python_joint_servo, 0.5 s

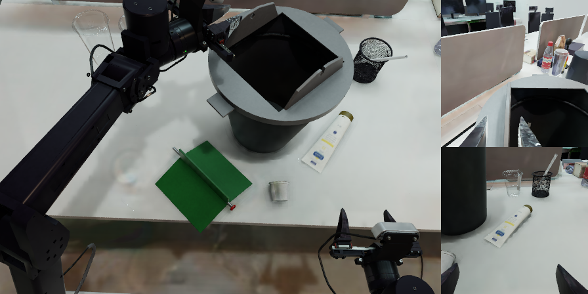R joints 1 0 0 -9 1 3, 240 -294 126, 98 4 -18, 3 -100 -6, 87. L joints -23 117 113 -4 24 3, 542 0 351, 67 -73 -13, -73 -68 1, 32. Camera 56 10 793, 44 0 -90, 4 -100 2
right.servo_j([0.024, 0.003, 0.008, -0.161, 0.010, 0.047])
right.gripper.move(0.087)
left.servo_j([-0.403, 2.034, 1.967, -0.062, 0.424, 0.059])
left.gripper.move(0.032)

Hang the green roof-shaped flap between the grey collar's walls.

right.gripper.move(0.086)
left.servo_j([-0.396, 2.007, 1.940, -0.064, 0.437, 0.062])
